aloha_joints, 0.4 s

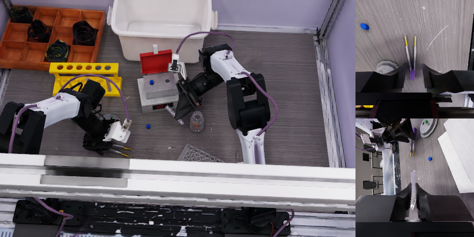R joints 17 131 103 -79 -62 -54, 308 -61 99, -39 80 -45, 68 -7 -73, 10. L joints -21 93 50 -44 30 83, 223 162 29, -14 -48 -87, -97 26 1, 46. Camera -391 -88 1284, 50 2 -87, 5 -100 0
[-0.370, 1.618, 0.865, -0.775, 0.516, 1.452, 0.54, 0.302, 2.288, 1.806, -1.381, -1.079, -0.935, 0.12]

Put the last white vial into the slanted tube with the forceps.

[-0.376, 1.648, 0.865, -0.735, 0.514, 1.422, 0.55, 0.302, 2.288, 1.806, -1.381, -1.079, -0.935, 0.00]
